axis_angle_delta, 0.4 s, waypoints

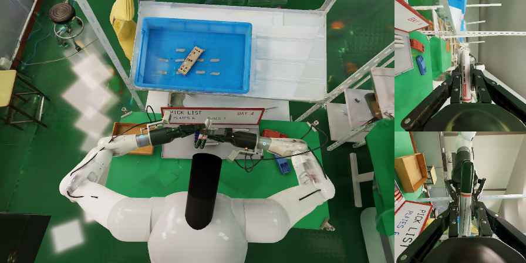R 350 -20 324, 16 99 0, 0 0 100, 23. L 377 -22 327, 24 -97 0, 0 0 100, 17. Camera 32 10 1247, 33 -1 -94, 1 -100 1

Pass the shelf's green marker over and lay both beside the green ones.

right position: 0.0 0.0 0.0; rotation: -0.46 0.33 -0.83 0.1; gripper: 0.0
left position: 0.1 0.4 -0.1; rotation: 0.98 -0.04 -0.19 0.2; gripper: 0.0
